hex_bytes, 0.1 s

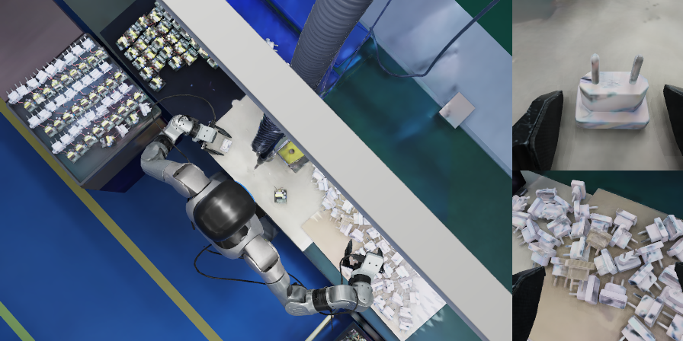R 330 1321 -118, 23 58 78, 95 4 -31, 82. L -102 1501 214, 84 39 -37, -40 -1 -92, 60. Camera 1514, 0 100 8, 100 0 0

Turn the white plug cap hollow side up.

8008008008008008001878008008008077E98065D7
